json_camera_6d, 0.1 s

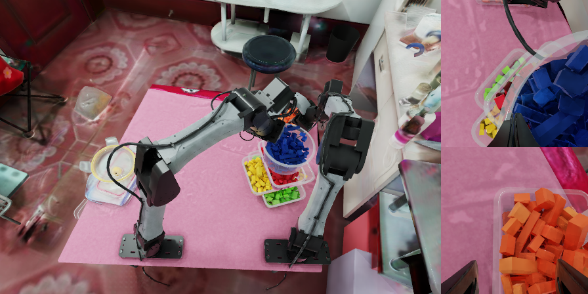R 286 -111 998, -44 5 89, 56 -77 32, 59. L 150 -44 775, 36 16 92, 82 41 -40, 3. Camera 860, -2 -53 -85
{"right": {"position": [0.286, -0.111, 0.998], "rotation": [-0.700, -0.642, -0.312, 0.559, -0.765, 0.319], "gripper": 0.059}, "left": {"position": [0.150, -0.044, 0.775], "rotation": [0.444, -0.896, -0.016, 0.820, 0.413, -0.397], "gripper": 0.003}}

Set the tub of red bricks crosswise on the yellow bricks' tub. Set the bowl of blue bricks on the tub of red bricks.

{"right": {"position": [0.276, -0.093, 1.011], "rotation": [-0.686, -0.668, -0.287, 0.569, -0.739, 0.361], "gripper": 0.060}, "left": {"position": [0.145, -0.040, 0.775], "rotation": [0.437, -0.899, -0.026, 0.819, 0.409, -0.403], "gripper": 0.000}}
